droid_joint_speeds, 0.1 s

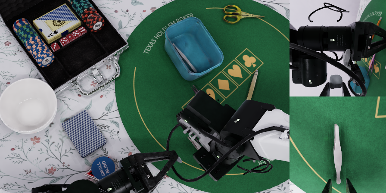R joints 51 98 54 -45 -1 10, 177 -184 21, 1 1 -100, 65 -76 0, 20. L joints -78 119 44 75 -18 90, 155 -79 137, 50 -87 0, 0 0 -100, 17. Camera -16 6 879, 36 -5 -93, -1 -100 5

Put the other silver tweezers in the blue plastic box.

[0.00, -0.04, -0.02, 0.00, 0.00, -0.02, 0.78, 0.00, 0.00, 0.00, 0.00, 0.00, 0.00, 0.84]
